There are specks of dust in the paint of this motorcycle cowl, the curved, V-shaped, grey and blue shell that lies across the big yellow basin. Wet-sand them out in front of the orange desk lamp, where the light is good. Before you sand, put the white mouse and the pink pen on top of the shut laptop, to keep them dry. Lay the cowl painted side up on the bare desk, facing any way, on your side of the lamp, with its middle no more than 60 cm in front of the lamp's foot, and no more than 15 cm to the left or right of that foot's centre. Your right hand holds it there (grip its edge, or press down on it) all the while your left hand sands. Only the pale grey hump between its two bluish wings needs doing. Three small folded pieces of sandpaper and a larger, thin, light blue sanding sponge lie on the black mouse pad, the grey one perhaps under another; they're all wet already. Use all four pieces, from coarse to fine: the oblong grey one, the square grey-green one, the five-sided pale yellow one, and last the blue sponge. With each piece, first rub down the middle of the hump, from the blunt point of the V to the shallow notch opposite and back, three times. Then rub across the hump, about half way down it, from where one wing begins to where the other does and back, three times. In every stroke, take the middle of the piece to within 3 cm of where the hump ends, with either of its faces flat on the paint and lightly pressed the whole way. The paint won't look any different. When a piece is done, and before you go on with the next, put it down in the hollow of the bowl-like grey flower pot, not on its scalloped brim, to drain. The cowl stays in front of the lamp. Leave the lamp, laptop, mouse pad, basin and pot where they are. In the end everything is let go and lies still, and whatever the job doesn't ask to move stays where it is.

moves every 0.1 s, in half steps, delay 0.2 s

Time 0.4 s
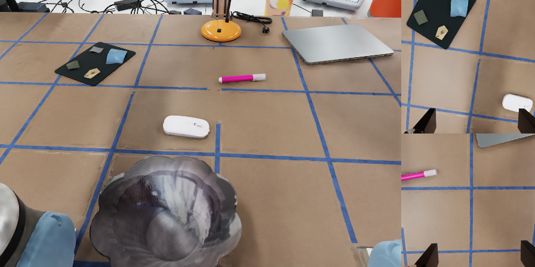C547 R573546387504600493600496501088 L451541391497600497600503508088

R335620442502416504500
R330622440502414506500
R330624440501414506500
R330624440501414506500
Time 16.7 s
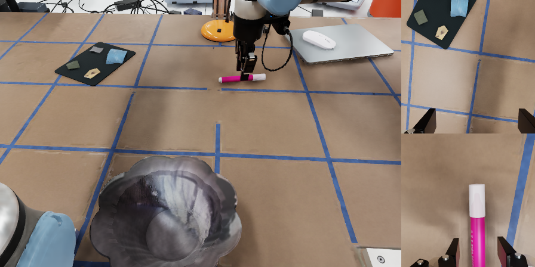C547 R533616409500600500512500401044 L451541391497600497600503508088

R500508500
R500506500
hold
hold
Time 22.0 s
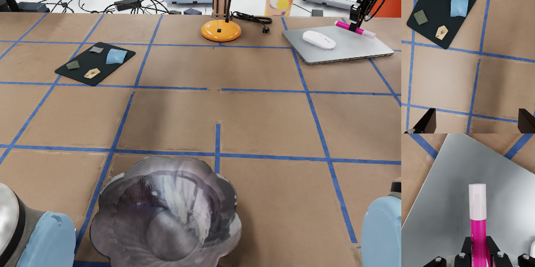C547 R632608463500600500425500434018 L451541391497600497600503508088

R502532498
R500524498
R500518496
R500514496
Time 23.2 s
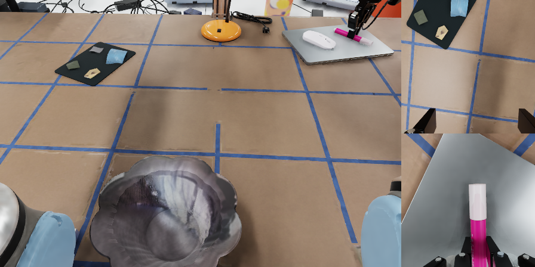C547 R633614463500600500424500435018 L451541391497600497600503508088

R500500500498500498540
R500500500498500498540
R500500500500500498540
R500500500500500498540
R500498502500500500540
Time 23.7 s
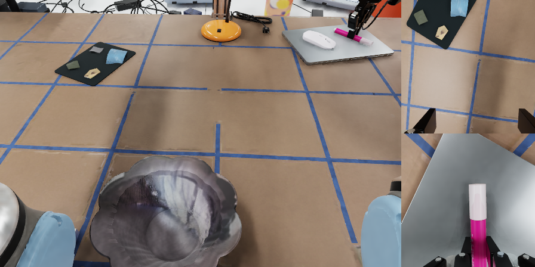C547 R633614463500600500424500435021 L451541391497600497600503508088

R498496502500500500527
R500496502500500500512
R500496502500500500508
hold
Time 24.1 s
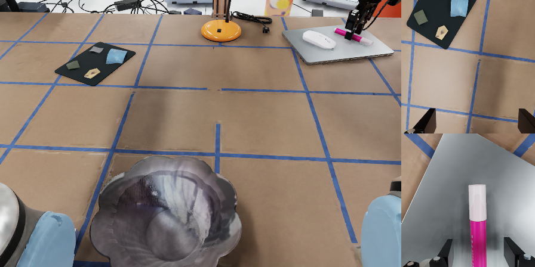C547 R633615463500600500424500435059 L451541391497600497600503508088

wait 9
R500492500
R500482500
R500448498
R500414500500498500500
R505384492502482500500
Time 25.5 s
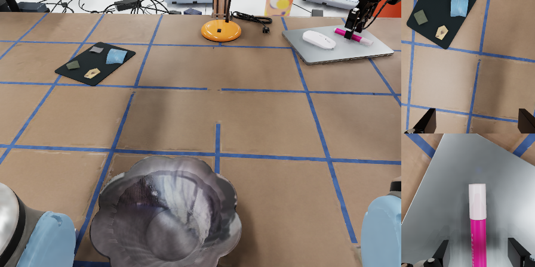C547 R633614463500600499424499435065 L451541391497600497600503508088

R510368481502468500500
R517366464502442500500
R524366450502422500500
R529368437502402500500
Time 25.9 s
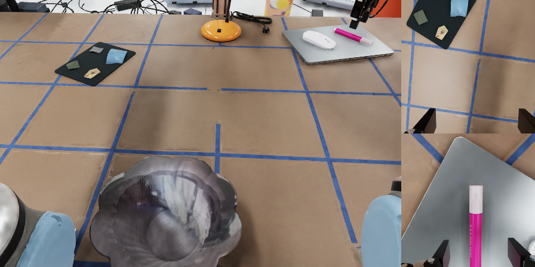C547 R633603462500600499428499431065 L451541391497600497600503508088

R532370429500390500500
R534368425500382500500
R536368423500380500500
R536370421500378500500
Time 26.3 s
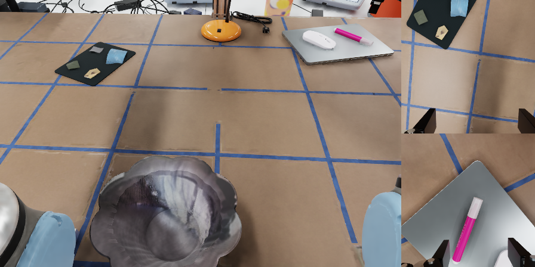C547 R636588455500600500458500409065 L451541391497600497600503508088

R536372421500378502500
R535382419500376504500
R535390419500376504500
R535402417501376508500
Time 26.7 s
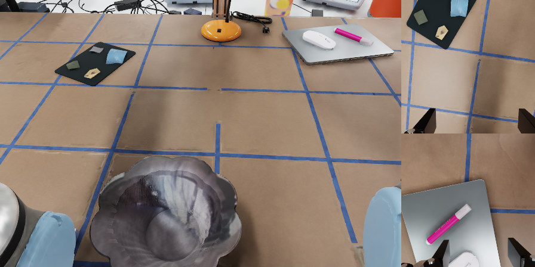C547 R641573446500600499508499400065 L451541391497600497600503508088

R535412417501376510500
R535426417499376512500
R537436417497378514500
R537444415497378514500
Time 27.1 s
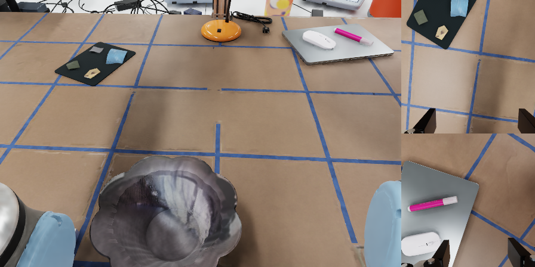C547 R645561436497600498557500418065 L451541391497600497600503508088

R537448415497378516500
R537448415497378516500
R537450417497378516500
R537450417495378516500
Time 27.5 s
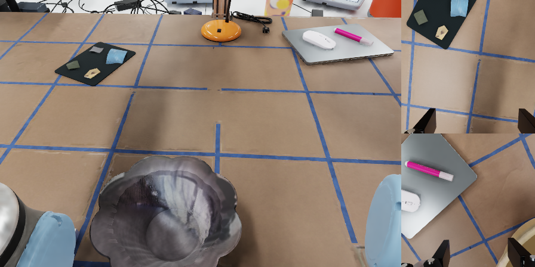C547 R650555426493600494590504456065 L451541391497600497600503508088

R537450417495378516500
R539452410494378521500
R540454406492378523500
R545460396487384533500
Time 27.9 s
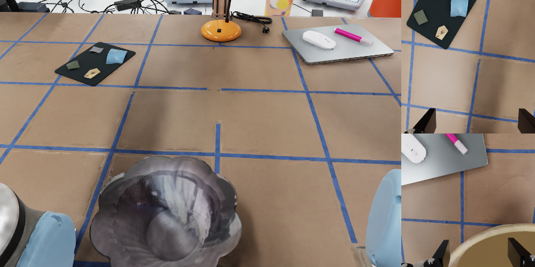C547 R654550416490599488599510506065 L451541391497600497600503508088

R549466388479388542500
R554474375468396553500
R557486367459402560500
R556496359449412566500
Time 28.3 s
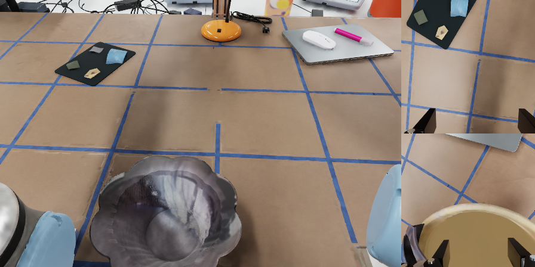C547 R659545404487596477583524551065 L451541391497600497600503508088

R552502353442420571500
R534514361435440568500
R519522368431456562500
R503526391436472550500
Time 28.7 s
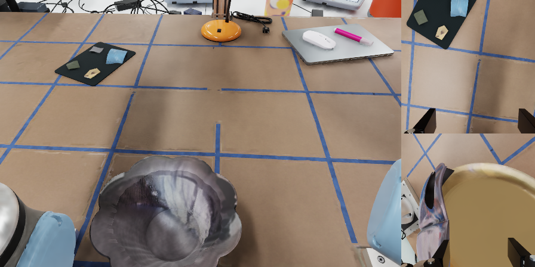C547 R666545387477584451549554569065 L451541391497600497600503508088

R493528412443484539500
R493520442460490525500
R495512464473496514500
R496506480485498507500
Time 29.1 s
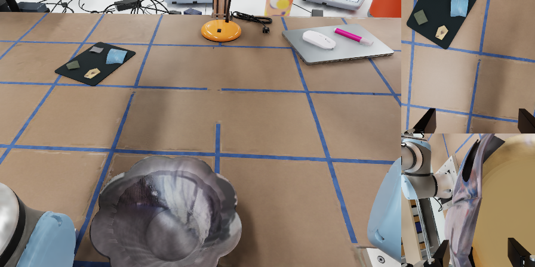C547 R667548374469561427525579556065 L451541391497600497600503508088

R499504490492498503500
R500502496
hold
hold
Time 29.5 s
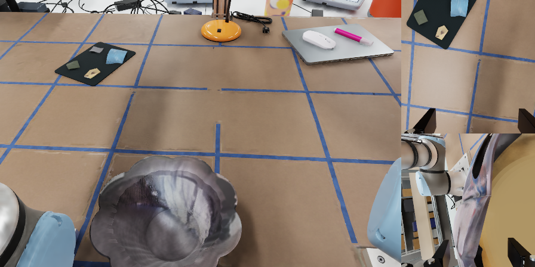C547 R667549370468553422520585549065 L451541391497600497600503508088

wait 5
R495500490486500505500
R492500481473500512500
R485502467459500517500
R482504455452500520500
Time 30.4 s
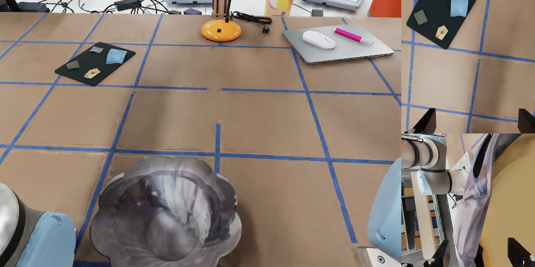C547 R666549370468551421519586547065 L451541391497600497600503508088

R477508444455500518500
R475512436463500515500
R477512440473500510500
R480510448483500507500
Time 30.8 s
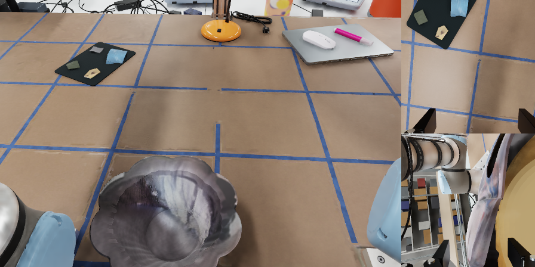C547 R664550365464534413513594532065 L451541391497600497600503508088

R484504455488500505500
R487504463492500503500
R492502475
R495500482
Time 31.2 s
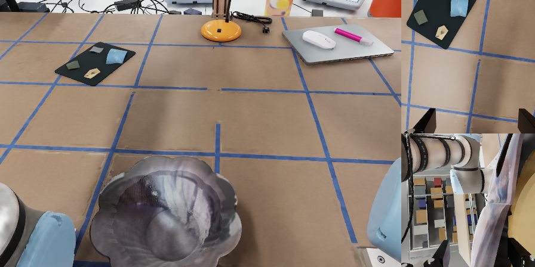C547 R661552359463524410509597522065 L451541391497600497600503508088

R497498490
R499496494
R500496496
R502496498
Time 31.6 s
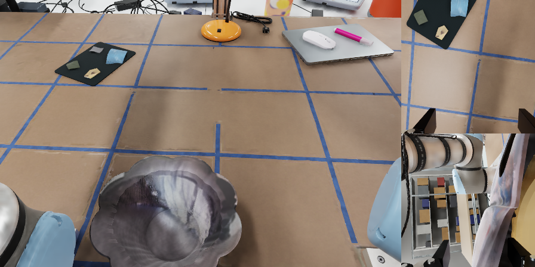C547 R660552356463522410508598521065 L451541391497600497600503508088

R502496498
hold
hold
hold
hold
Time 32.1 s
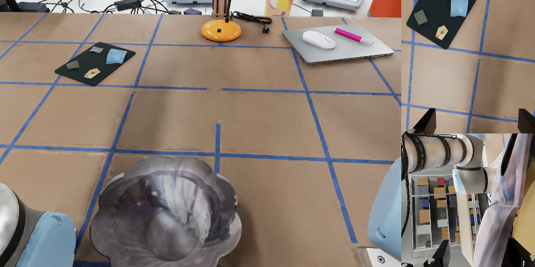C547 R661552356463522410508597521065 L451541391497600497600503508088

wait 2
R500502500500500500460
R500502500500500500460
R500502500500500500460
hold
R500500500500500500460
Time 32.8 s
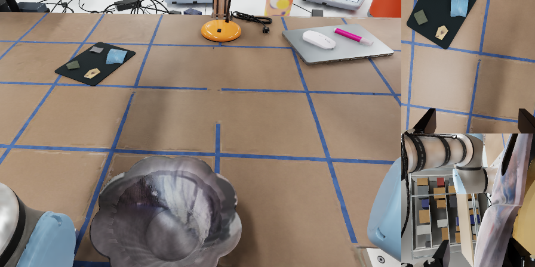C547 R661552356463522410509597521060 L451541391497600497600503508088

R498500500500500500460
R498500500500500500475
R498500500500500500475
R500500500500500500483
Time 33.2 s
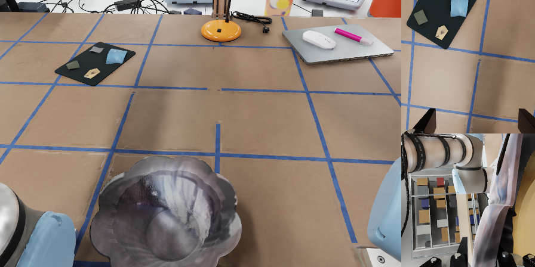C547 R661552356463523410509597521021 L451541391497600497600503508088

R500500500500500500483
R500502502500500500483
R500500502
R500500502
hold
R500502502
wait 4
R498474498
R496446494
R486418495500504500490
R475396494500508500485
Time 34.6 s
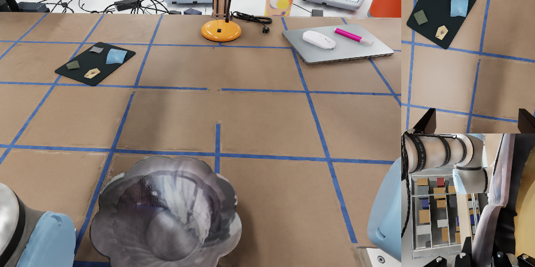C547 R661551356463522410509597521016 L451541391497600497600503508088

R440406507502528498486
R407422518502546496487
R362446534503572494487
R327464549505590492490
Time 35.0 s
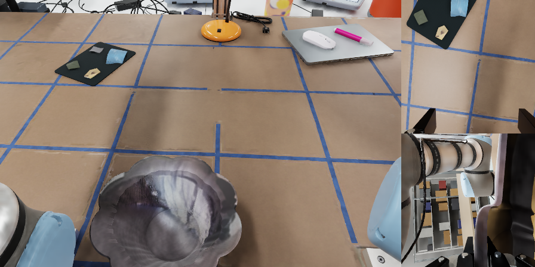C547 R657541356459523411510597520013 L451541391497600497600503508088

R302476559505606492490
R289484566505614492490
R283488570505616492490
R281492573505618492490
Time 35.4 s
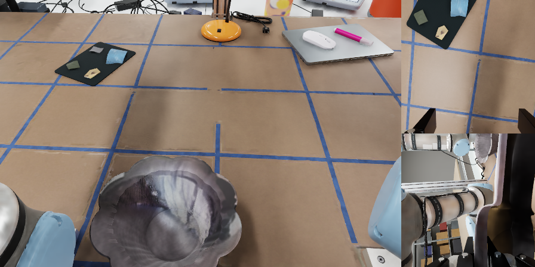C547 R638536361433526431519597517013 L451541391497600497600503508088

R283496572505614492490
R285498570503610492490
R295502565503602494490
R305504563504594496490
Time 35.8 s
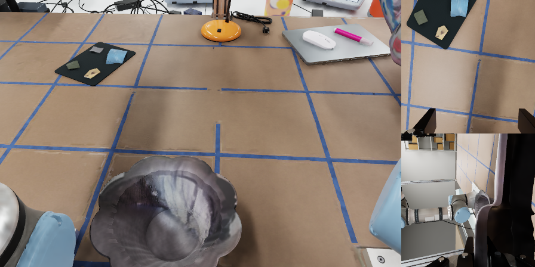C547 R611535370409531470530595507013 L451541391497600497600503508088

R320508555504584498490
R334508550504574498490
R349508543502564500490
R361508538502558500490
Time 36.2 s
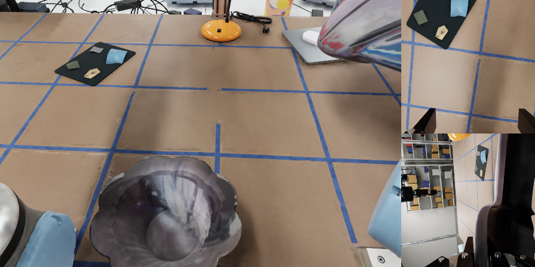C547 R588536378406534509534594495013 L451541391497600497600503508088

R376508532502550502490
R388506527502544502490
R402504522502536502490
R411502517502530502490
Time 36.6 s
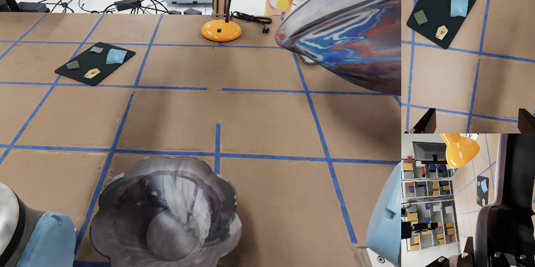C547 R571538383412535533533594487013 L451541391497600497600503508088

R417502515502528502490
R421504515502526502490
R419506515500526502490
R415508517500528502490
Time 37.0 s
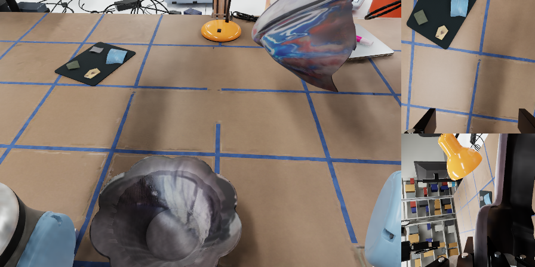C547 R560539387418535545531594483013 L451541391497600497600503508088

R405514520500532502490
R396516523500536502490
R382520528500540502490
R368522533502544504490
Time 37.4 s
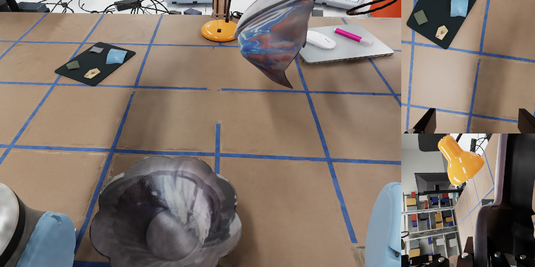C547 R551541389423535553529594480013 L451541391497600497600503508088

R355530536502550506490
R349534539505552508490
R341554541505552510490
R337572544507552513490
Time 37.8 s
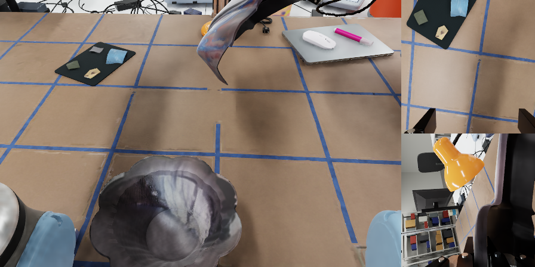C547 R536544393433536565526593475013 L451541391497600497600503508088

R343602541507546517490
R349628537510542519490
R372638529510532521490
R392642523510526521490
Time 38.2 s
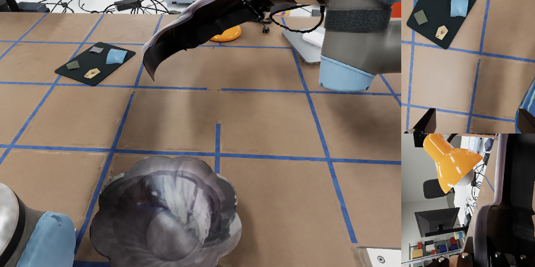C547 R517553399447532579517595472013 L451541391497600497600503508088

R417622515508518519490
R437604511507512515490
R458570506505508510490
R476544504502504506490
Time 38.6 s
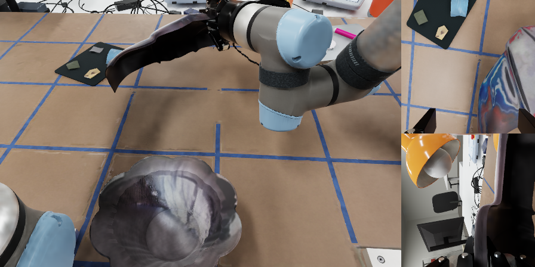C547 R504569403454525586505597475013 L451541391497600497600503508088

R488524501
R494510501
R498504500
hold
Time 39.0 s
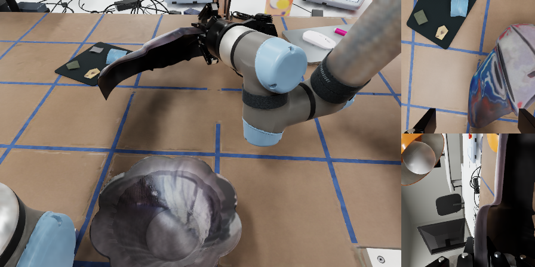C547 R500576403456522587502597476013 L451541391497600497600503508088

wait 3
R504514498498500498490
R508530495498500494490
R508536495496500494490
R510540495496500494490
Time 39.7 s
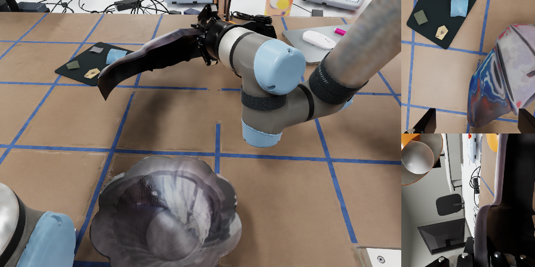C547 R499577403456522587502597476013 L451541391497600497600503508088

R508534497
R506530498
R504524498
R504522500
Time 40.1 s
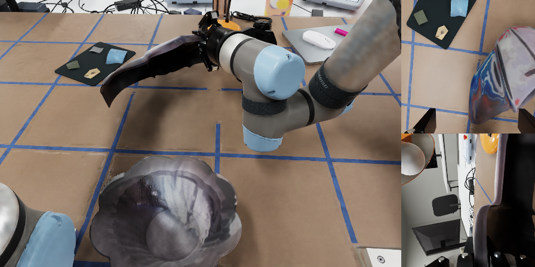C547 R500581403456524587504597474013 L451541391497600497600503508088

R502516500
R502510500
R502506500
hold
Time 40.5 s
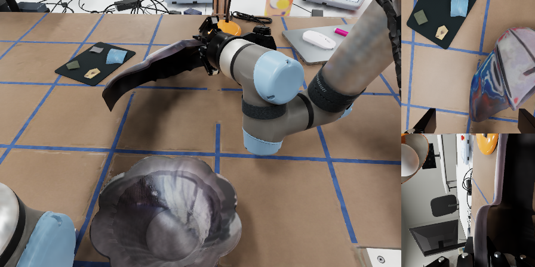C547 R500583402456525586504596474013 L451541391497600497600503508088

hold
hold
R505510494500498496540
R511518485501498494540
R514526477501498494540
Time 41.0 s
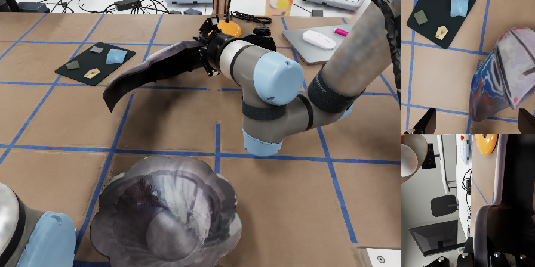C547 R501584402456525586504597474013 L451541391497600497600503508088

R518530470501498492540
R517534468501498492540
R519536466501498492540
R519536466499498492538
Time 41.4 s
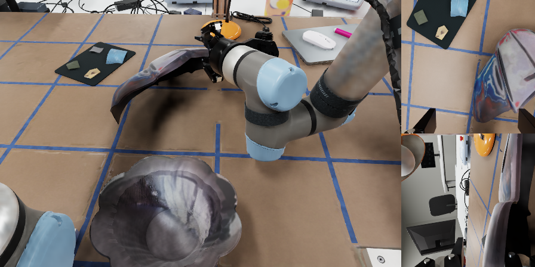C547 R502586400456526586507597475042 L451541391497600497600503508088

R519536466499498492535
R519534464493498491529
R521532462491498489517
R521530460483498487500
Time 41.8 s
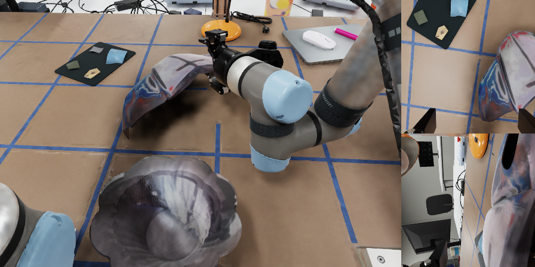C547 R504590396457527586510596475077 L451541391497600497600503508088

R523524458479498486500
R532518469481490494500
R540512479484482501500
R549510488489476509500
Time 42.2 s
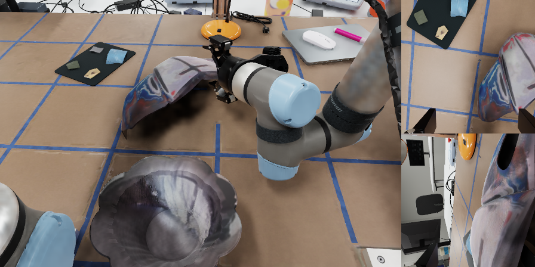C547 R507595391457535583516594468088 L451541391497600497600503508088

R556506493491470513500
R558504495495468516500
R558502495495468516500
R544502496497476514500
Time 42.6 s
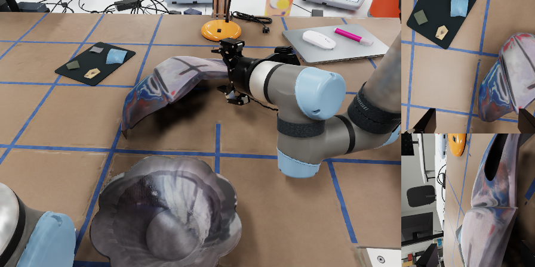C547 R512596390449538578516592466088 L451541391497600497600503508088

R530502495497484510500
R518502497499490506500
R508502497
R504502498
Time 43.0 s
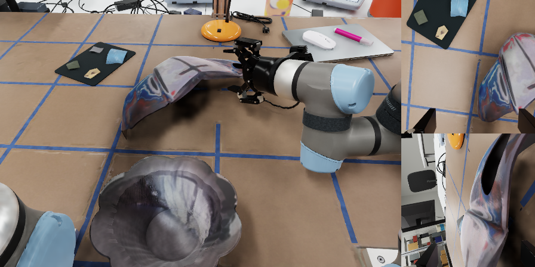C547 R518596390439535571514593466088 L451541391497600497600503508088

hold
hold
hold
hold
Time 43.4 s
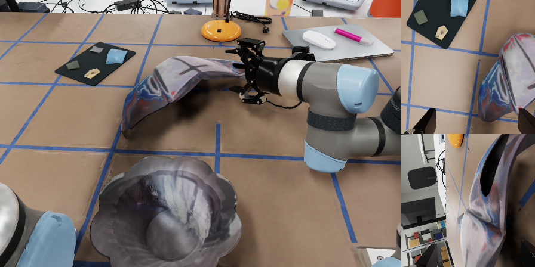C547 R519596389438535570514593466088 L451541391497600497600503508088

hold
R496502502500502500462
R492506503500504500462
R488508503500504500462
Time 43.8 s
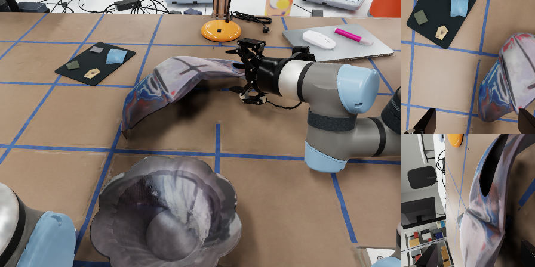C547 R519596389437535570514593466088 L451541391497600497600503508088

R486510505
R490508503500504500474
R492504503500502500488
R496502502
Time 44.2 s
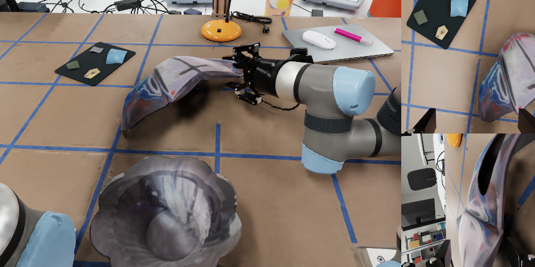C547 R518598390439535571514593466049 L451541391497600497600503508088

hold
R498500502500500500460
R498500502500500500460
R498500500500500500460
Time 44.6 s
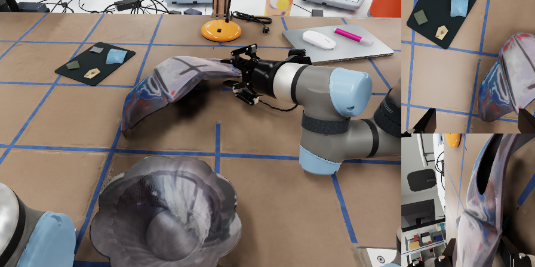C547 R517598390439535571513593466050 L451541391497600497600503508088

hold
R500500500500500500461
R500500500500500500475
R500500500500500500479
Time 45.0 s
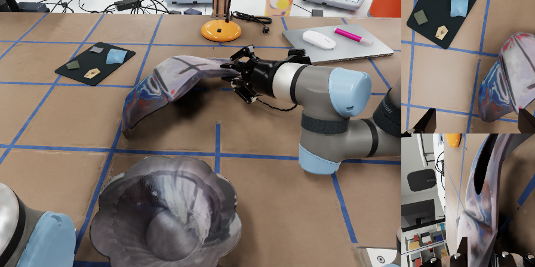C547 R517598390439535571513593466023 L451541391497600497600503508088

R500500500500500500479
R500500500500500500479
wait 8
R502502500
R502504500
R502506500
R502508500
R502508500
R500508500
